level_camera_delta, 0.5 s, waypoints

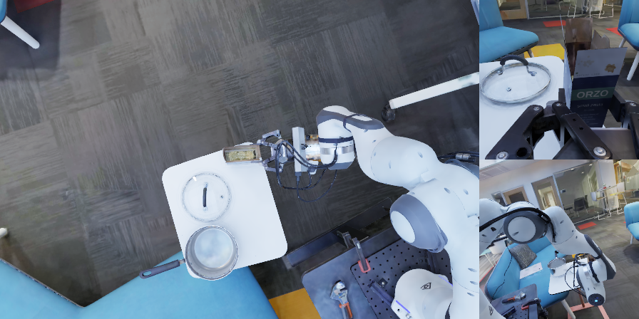R 46 1296 96, -96 26 -7, -6 3 100, 49. Camera 1391, 0 100 6, 100 0 0

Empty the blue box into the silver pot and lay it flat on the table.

R500500500500500500501
